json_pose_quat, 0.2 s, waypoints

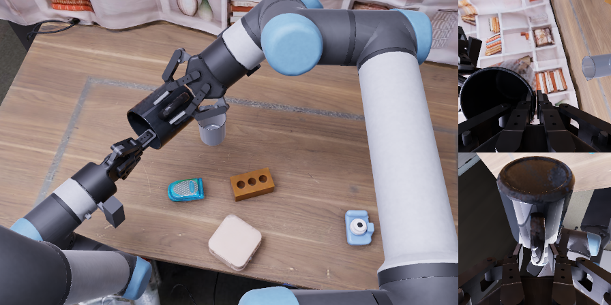R 489 153 382, -44 69 -58, -51 -72 -47, 34. L 468 211 277, 86 -51 -9, -1 16 -99, 5. Camera 93 -21 1045, 44 8 -90, 17 -99 0
{"right": {"position": [0.489, 0.153, 0.382], "rotation": [0.331, -0.871, 0.172, 0.320], "gripper": 0.034}, "left": {"position": [0.468, 0.211, 0.277], "rotation": [0.374, -0.320, 0.665, -0.562], "gripper": 0.005}}

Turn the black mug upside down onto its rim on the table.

{"right": {"position": [0.485, 0.157, 0.381], "rotation": [0.331, -0.871, 0.173, 0.320], "gripper": 0.025}, "left": {"gripper": 0.000}}
